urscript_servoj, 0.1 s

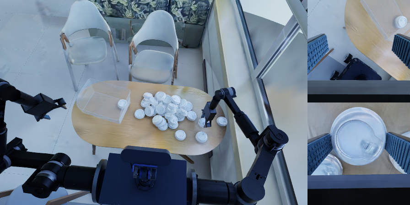R joints -8 56 -54 88 83 100, 537 -366 47, -1 0 -100, -98 -18 1, 73. L joints -56 1 -105 77 -126 119, 308 497 426, 31 -1 -95, 61 -76 21, 84. Camera -133 -24 1296, 54 3 -84, 9 -100 3
servoj([-0.1386, 0.9800, -0.9393, 1.5291, 1.4454, 1.7399]) # right
rq_move(36) # right
servoj([-0.9818, 0.0212, -1.8388, 1.3464, -2.1972, 2.0718]) # left
rq_move(0) # left

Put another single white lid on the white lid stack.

servoj([-0.1244, 0.7907, -1.2586, 1.5201, 1.4640, 1.9562]) # right
rq_move(46) # right
